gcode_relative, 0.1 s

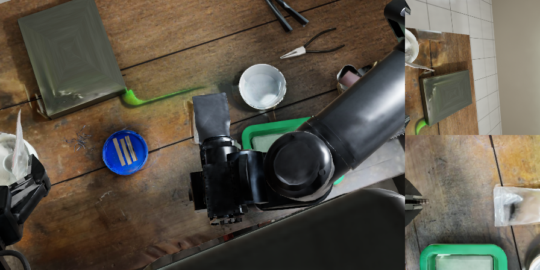R 227 -34 61, 0 1 -100, -24 -97 -1, 5. L 354 237 224, 81 -9 -58, -13 -99 -3, 107. Camera 147 20 853, 23 -9 -97, -35 -94 0

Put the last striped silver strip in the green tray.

T1 G91 G1 X7.5 Y-22.9 Z-0.7 A0.0 B-0.2 C0.3 S0.0
